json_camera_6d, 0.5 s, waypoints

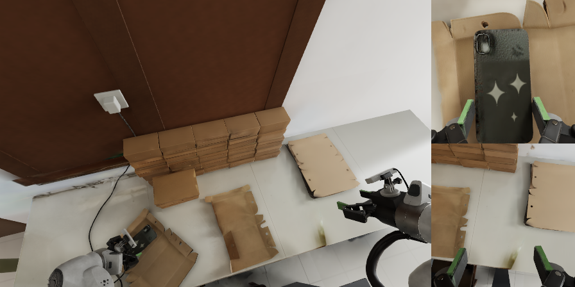R 438 181 658, -21 2 98, 91 -35 21, 85. L -362 461 892, 28 19 94, 72 61 -33, 74. Camera 1060, 0 -52 -86
{"right": {"position": [0.438, 0.181, 0.658], "rotation": [-0.344, -0.937, -0.060, 0.914, -0.349, 0.206], "gripper": 0.085}, "left": {"position": [-0.362, 0.461, 0.892], "rotation": [0.640, -0.768, -0.032, 0.717, 0.612, -0.334], "gripper": 0.074}}

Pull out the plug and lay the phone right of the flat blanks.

{"right": {"position": [0.234, 0.206, 0.642], "rotation": [-0.600, -0.727, -0.333, 0.612, -0.685, 0.395], "gripper": 0.085}, "left": {"position": [-0.376, 0.417, 0.767], "rotation": [0.743, -0.668, -0.024, 0.629, 0.711, -0.313], "gripper": 0.034}}
